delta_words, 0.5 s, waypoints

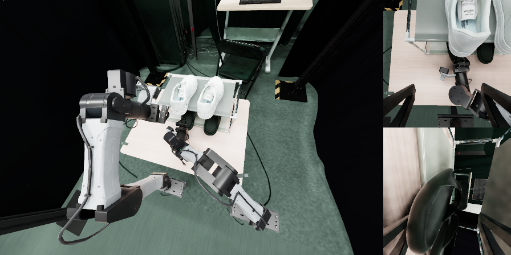R -129 660 356, 15 28 95, 4 -96 28, 94. L -204 401 282, 13 87 48, 97 0 -25, 98. Camera 717, -11 89 45, 99 13 0

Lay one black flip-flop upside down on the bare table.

R down 1 near 1 tipaway 0 close 80
